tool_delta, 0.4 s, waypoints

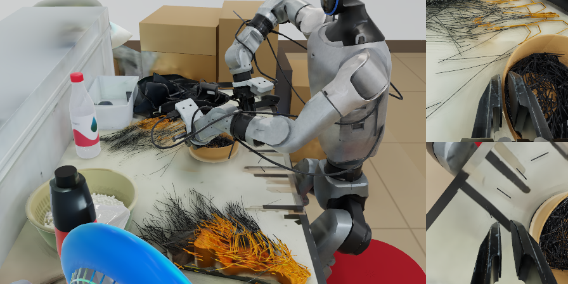R 104 548 1107, 22 93 -31, -76 -3 -65, 10. L -63 572 1027, -31 62 72, 86 -15 49, 6. Camera 612, 0 49 87, 100 0 0

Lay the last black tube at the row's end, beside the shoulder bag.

R491540487472508552493 L500500500500500500498
